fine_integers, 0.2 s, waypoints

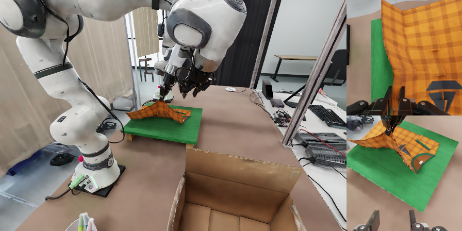R 373 -337 421, -31 47 -82, 84 55 0, 44. L 154 -79 269, -32 -29 -90, 5 95 -32, 12. Camera 456 -922 649, -22 84 -49, 97 25 0
37257,-33733,42084,-12330,-22711,-3794,4411,15410,-7857,26915,-1389,-27912,4473,1178

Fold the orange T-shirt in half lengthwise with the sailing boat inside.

37246,-33730,42107,-12336,-22697,-3785,4372,14825,-5965,27719,-1354,-27884,4995,0
